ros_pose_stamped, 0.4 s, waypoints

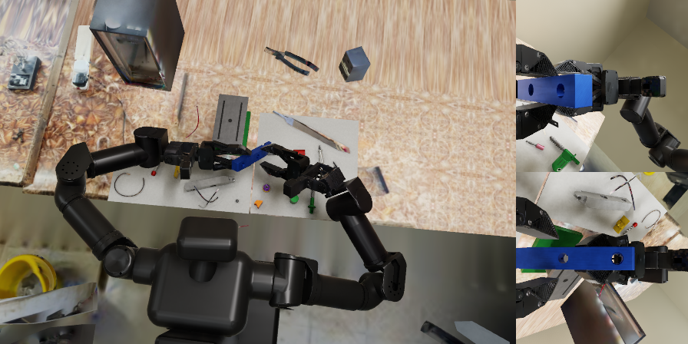R 399 -116 183, 36 83 -42, 69 6 72, 52. L 382 -64 193, 5 -100 3, -68 -6 -73, 32. Camera -20 -146 1445, 28 3 -96, 13 -99 0
right_pose: {position: {x: 0.3989, y: -0.1164, z: 0.1825}, orientation: {x: -0.429, y: -0.726, z: -0.533, w: 0.064}}
right_gripper: {position: 0.0525}
left_pose: {position: {x: 0.3823, y: -0.0641, z: 0.1935}, orientation: {x: 0.274, y: -0.641, z: 0.673, w: 0.246}}
left_gripper: {position: 0.0319}

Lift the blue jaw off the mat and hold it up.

right_pose: {position: {x: 0.4082, y: -0.0955, z: 0.1709}, orientation: {x: -0.429, y: -0.725, z: -0.535, w: 0.065}}
right_gripper: {position: 0.0520}
left_pose: {position: {x: 0.3823, y: -0.0641, z: 0.1935}, orientation: {x: 0.273, y: -0.641, z: 0.673, w: 0.246}}
left_gripper: {position: 0.0000}
